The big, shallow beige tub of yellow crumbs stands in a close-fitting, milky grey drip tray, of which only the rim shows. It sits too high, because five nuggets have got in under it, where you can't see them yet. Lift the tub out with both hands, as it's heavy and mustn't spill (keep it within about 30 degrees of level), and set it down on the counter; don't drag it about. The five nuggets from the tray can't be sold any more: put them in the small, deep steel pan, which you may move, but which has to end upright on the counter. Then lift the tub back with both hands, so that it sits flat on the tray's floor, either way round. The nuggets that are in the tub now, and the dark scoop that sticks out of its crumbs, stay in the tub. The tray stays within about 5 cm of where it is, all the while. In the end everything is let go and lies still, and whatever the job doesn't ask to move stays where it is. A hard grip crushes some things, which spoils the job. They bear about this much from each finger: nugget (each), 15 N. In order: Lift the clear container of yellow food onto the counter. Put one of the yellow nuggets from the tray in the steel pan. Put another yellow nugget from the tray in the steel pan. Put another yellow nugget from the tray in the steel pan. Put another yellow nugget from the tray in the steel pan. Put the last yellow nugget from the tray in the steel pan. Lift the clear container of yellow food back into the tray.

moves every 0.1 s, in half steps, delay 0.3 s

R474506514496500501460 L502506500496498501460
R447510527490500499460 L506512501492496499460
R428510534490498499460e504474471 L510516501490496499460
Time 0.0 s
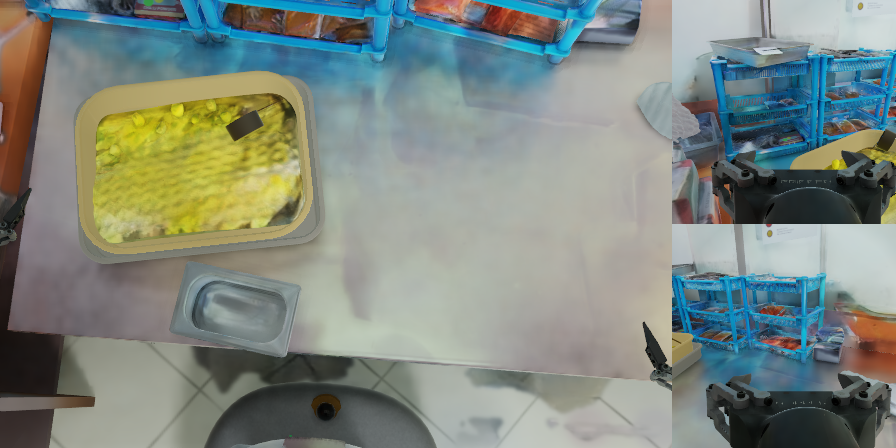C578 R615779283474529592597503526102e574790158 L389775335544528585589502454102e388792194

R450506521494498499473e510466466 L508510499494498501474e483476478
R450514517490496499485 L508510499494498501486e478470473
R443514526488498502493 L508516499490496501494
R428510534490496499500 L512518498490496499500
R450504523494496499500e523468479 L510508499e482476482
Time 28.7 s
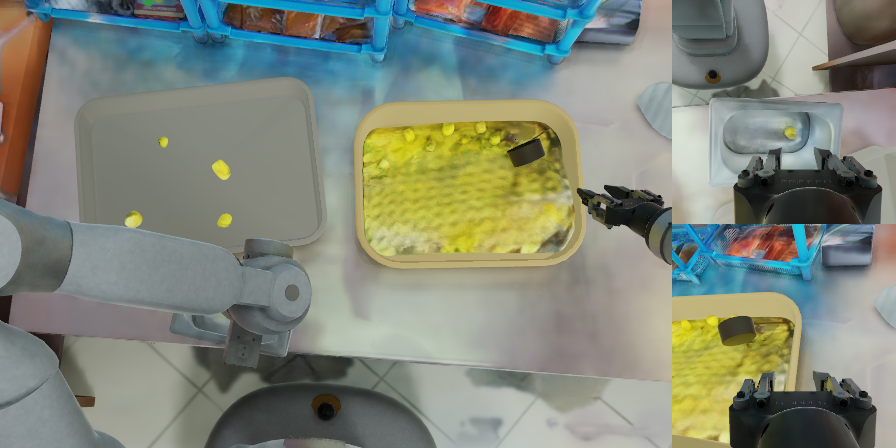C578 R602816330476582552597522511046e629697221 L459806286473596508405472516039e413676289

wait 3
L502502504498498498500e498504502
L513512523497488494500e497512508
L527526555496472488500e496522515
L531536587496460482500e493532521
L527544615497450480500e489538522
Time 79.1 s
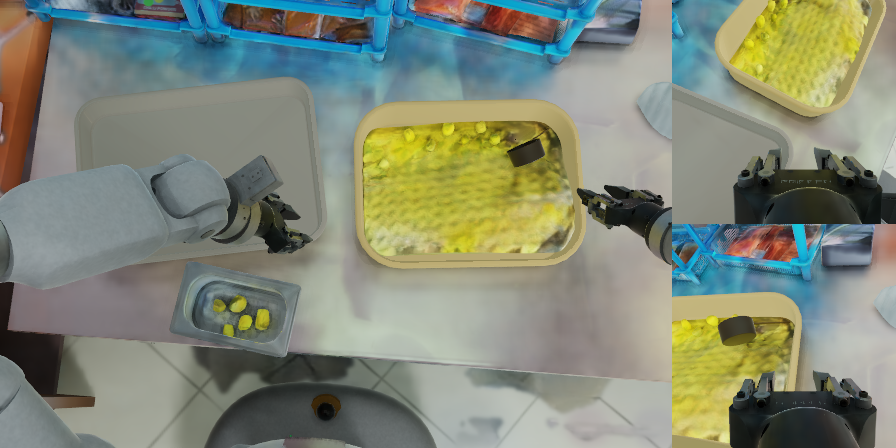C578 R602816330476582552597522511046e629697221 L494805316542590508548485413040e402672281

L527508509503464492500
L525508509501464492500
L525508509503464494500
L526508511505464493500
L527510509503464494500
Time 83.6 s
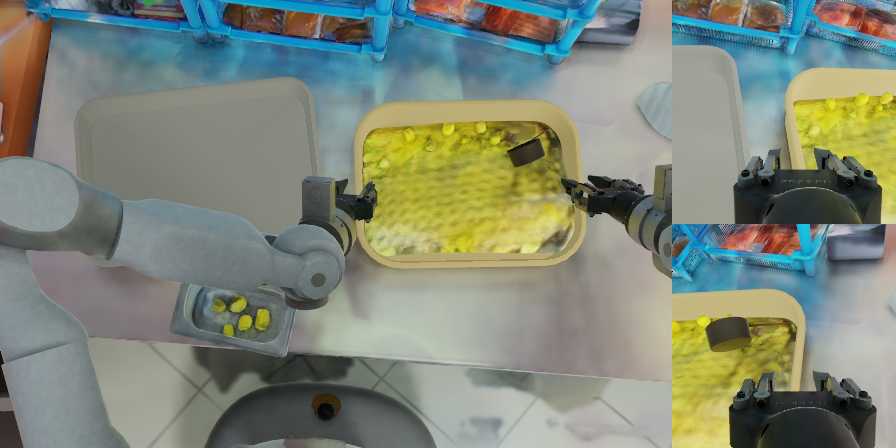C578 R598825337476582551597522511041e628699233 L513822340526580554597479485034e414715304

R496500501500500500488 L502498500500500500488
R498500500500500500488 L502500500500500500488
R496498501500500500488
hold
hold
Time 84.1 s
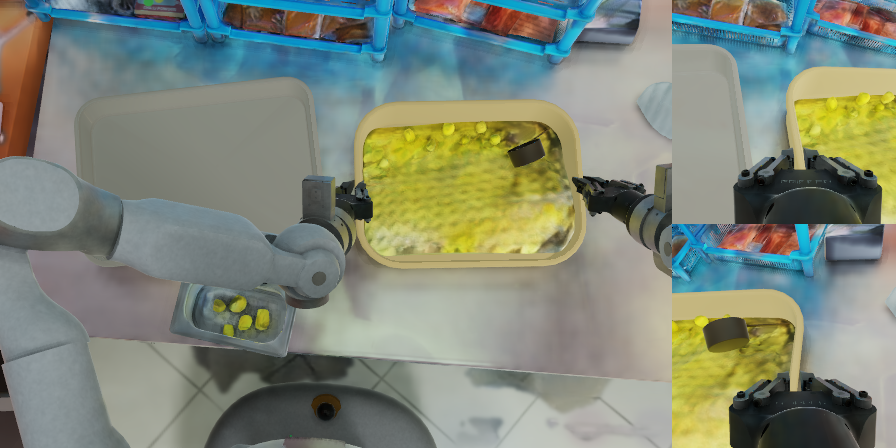C578 R599825337476582551597522511013e628699233 L513822340526580553597479485013e414715304

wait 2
R498472500 L502470500
R498444500 L502442500
R501452508 L505448505
R503476510 L507474505e490498497
L506494499
R501496504 L506492501
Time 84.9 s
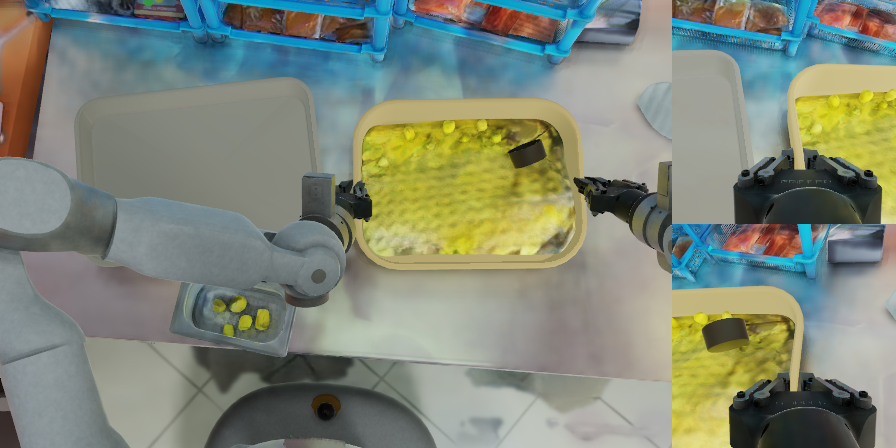C578 R598820336476583550597521511013e628697231 L512817339525581553597480486013e413712304

R501494506 L506490503
R501494506 L506490503
R501494506 L506492503
R501496504 L504494501
R501498504 L504496499
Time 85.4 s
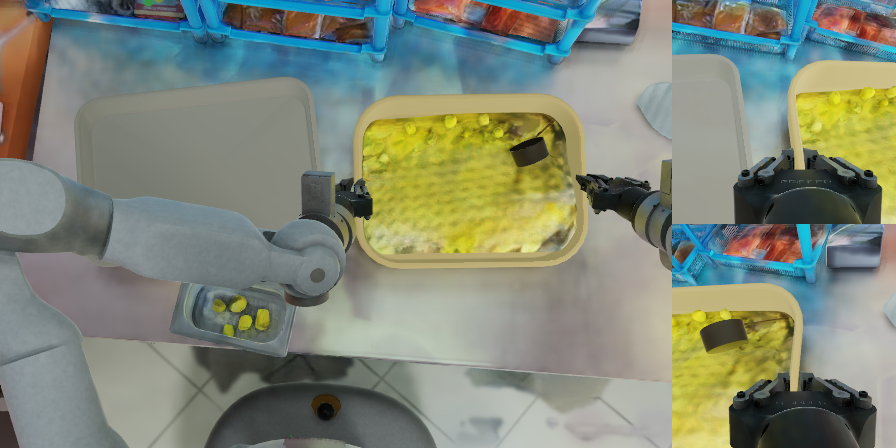C578 R599819336476583550597521511013e628696230 L512816339525581553597480486012e412712303

R498498502 L504496499
hold
hold
hold
hold
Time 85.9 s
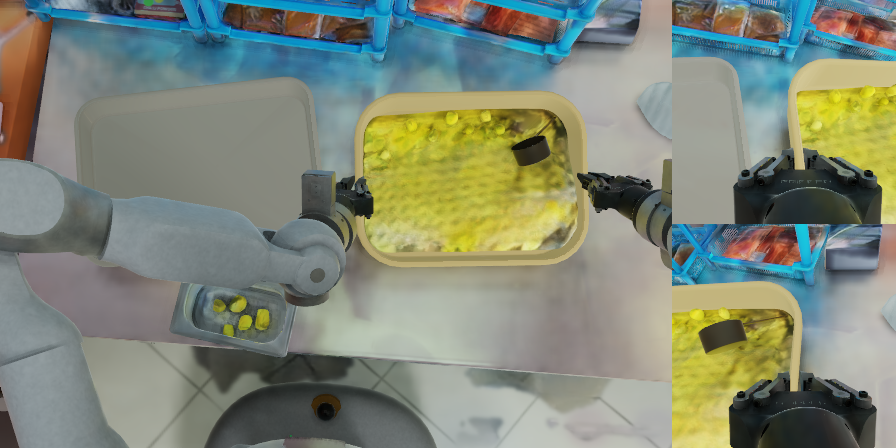C578 R599818337476583551597521510012e628697230 L512815340525581553597479485012e412712303

R498510502 L502510500
R498518502 L502518502
R496522502 L501524504
R497520504 L501522506
R498520502 L501518506
R498514498 L502512504
R498512498 L502512502
R498514498 L502514504
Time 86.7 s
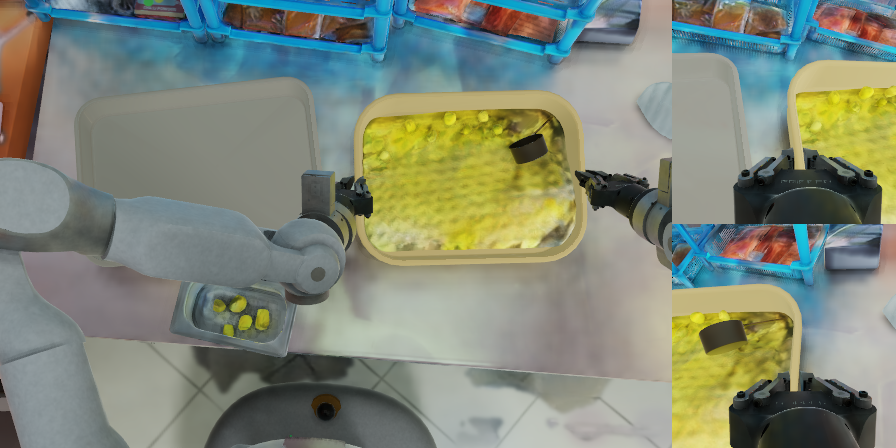C578 R599821339476582552597522510012e627698232 L512818341525581554597479486013e412714304

R498516498 L501516504
R498516498 L500516502
R498514498 L500514502
R498512496 L500512500
R497508494 L500510498
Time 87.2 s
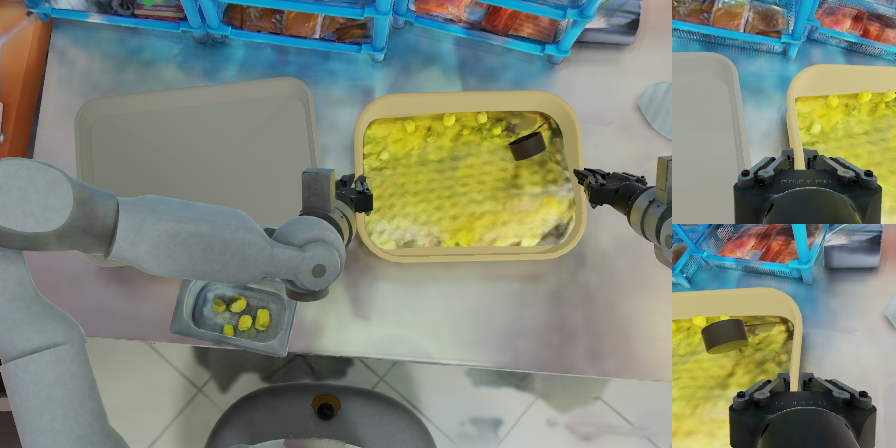C578 R599823340476582552597522510013e627699235 L513820342526580554597479486013e413715304

R497506492 L499508496
R497506492 L499508496
R497506492 L499508496
R497506492 L499508496
R497506492 L499508496
R497506492 L499508496
R497506492500498500516 L499508496500502500516
R497506492500498500516 L499508496500502500516
R497506492498498500514 L499508496498500500514
R503508494 L492508497
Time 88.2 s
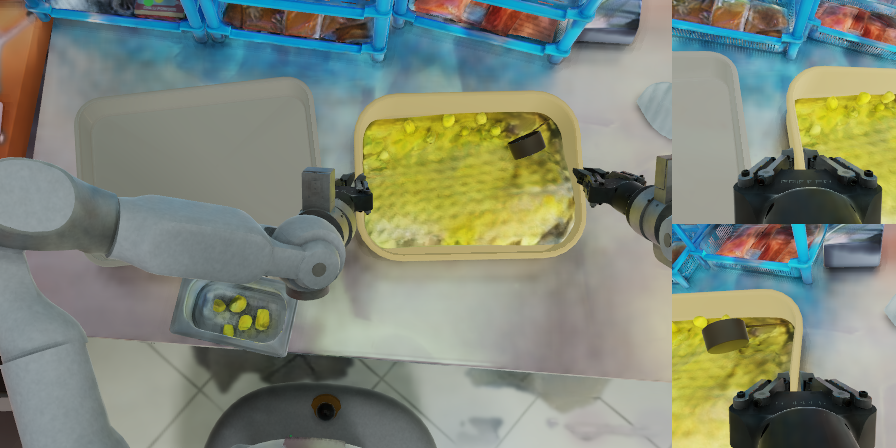C578 R599824340476582552597521510013e627699236 L513821343526580554597479486014e413716304

R507508495 L490508499
R508508497 L492508501
R506506497 L492506501
R505504491 L495504493
R502502486 L498502484
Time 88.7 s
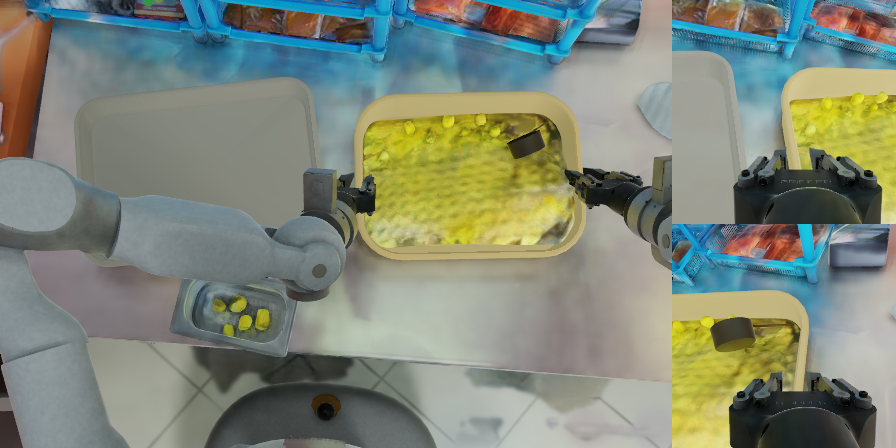C578 R598824340475582552597522512028e627699236 L514821342527580554596478485028e413716304

R500500484 L501502480
R498500486 L502502482
R498500488 L502502484
R499500490 L502500484
R499500490502500502500 L502500484
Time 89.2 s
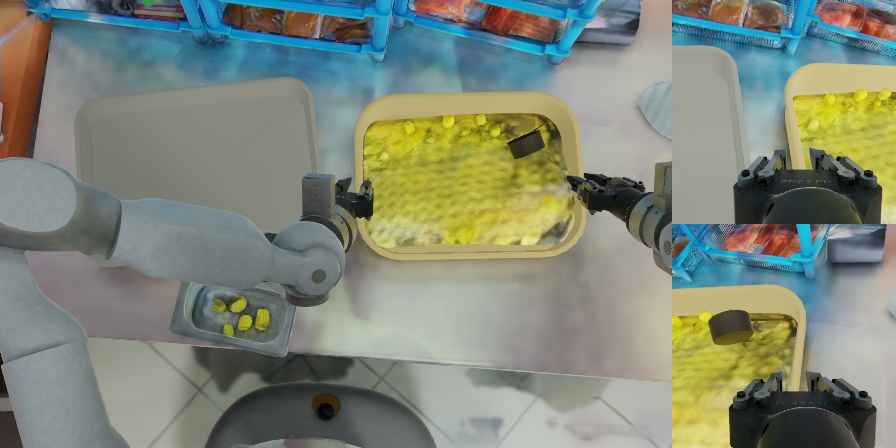C578 R599825337476582552597521512028e627699234 L513822340526580554597478486028e413716304

R501500490 L502500486
R499500492 L503500490
L503500494
hold
hold
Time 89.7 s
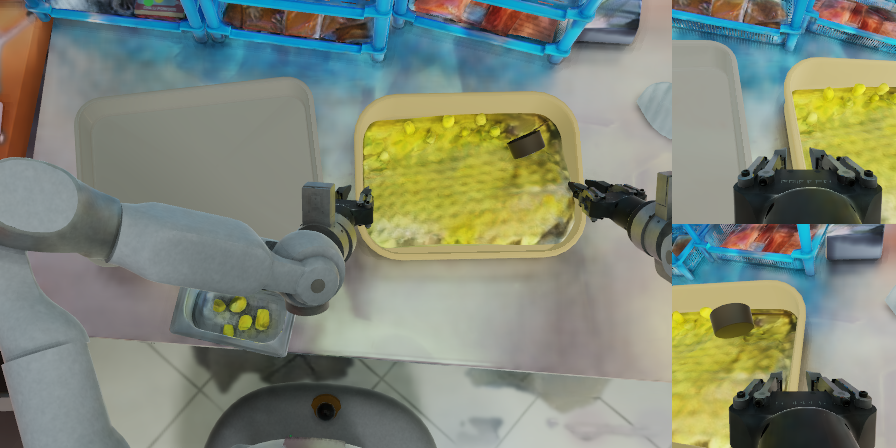C578 R599825335475582552597522512028e628700231 L513822337526580553597478486028e413716304

hold
R500500498500500500472 L502502498502500502472
R500500500500500500472 L500502500502500502472
R500500500500500500483 L502500498500500500483
R496498501500498502488 L504500498500502500488
R496500501500498502488 L502500500500502500488
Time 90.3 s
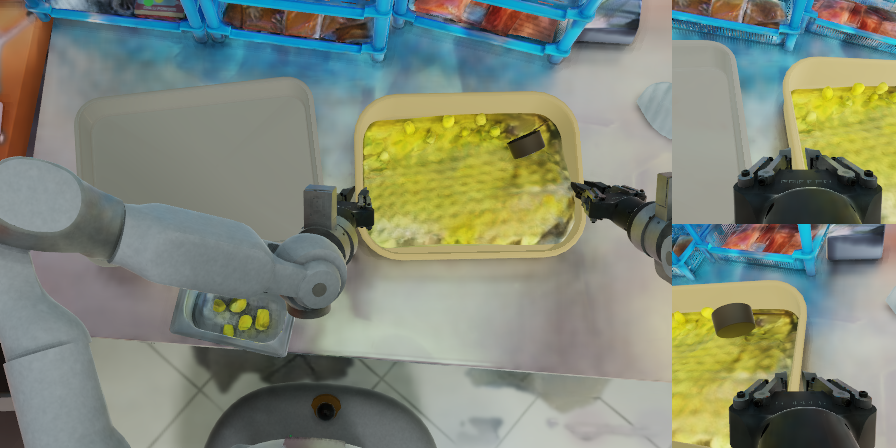C578 R599825335475582552597522512016e629700230 L513822337525580554597479486015e414716305

R496500501500500500488 L502500500500502500488
R496470501 L502472498
R496442501 L502444498
R498448512 L505448505
R500472518 L507472511
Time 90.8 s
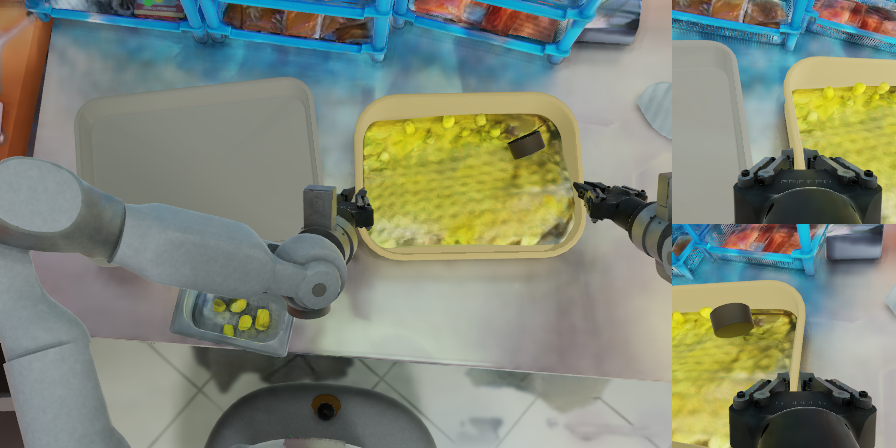C578 R599825334475582551597522511013e629699230 L513822336525581554597479485013e414716305

R501492508 L506492503
R501492508 L506492503
R499492508 L506490503
R499490508 L507490505
R499492508 L507490505
R499494506 L504492503
R499496504 L504494503
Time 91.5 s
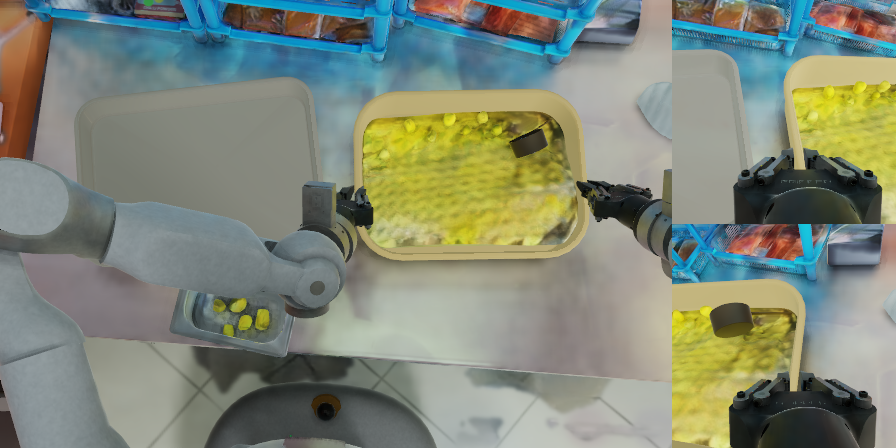C578 R599819334475582551597522512013e629697227 L512816336525581553597480485013e413712304

R498496502 L504496501
R498496502 L504496501
hold
hold
hold
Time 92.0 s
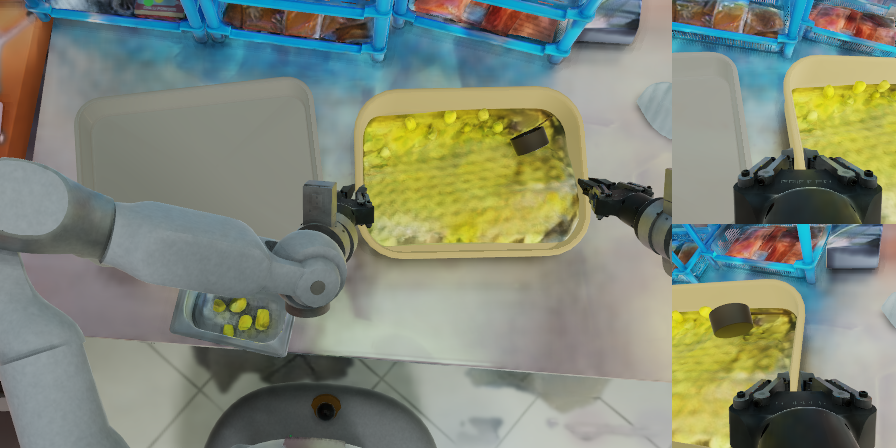C578 R599818335476582552597522511013e629697226 L513815337525580554597480485013e412712304

R496470501 L500470500
R496442501 L498440500
R484436502 L488436502
R476448499 L478448501e453496482
R460464499 L462466499e441508477
R450474504 L454478500498498498490
R436490506498496500490e484472530 L439492500
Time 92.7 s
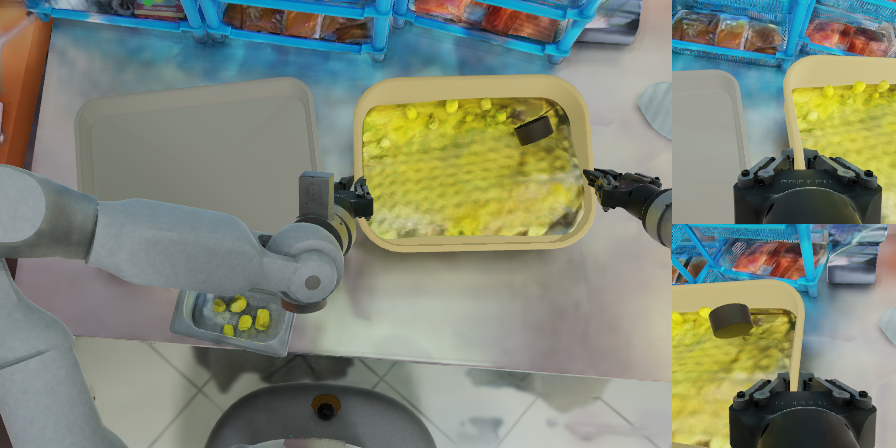C578 R598808336476581553597522511013e628694223 L511805337525580554597479485013e408707301

R426498508e481474541 L430500503
R430506505498494498490 L434506501498498502490
R430506505 L433508499
R426506506 L430506501500498500490e434516454
R422506506500496500490 L426508502e431518446
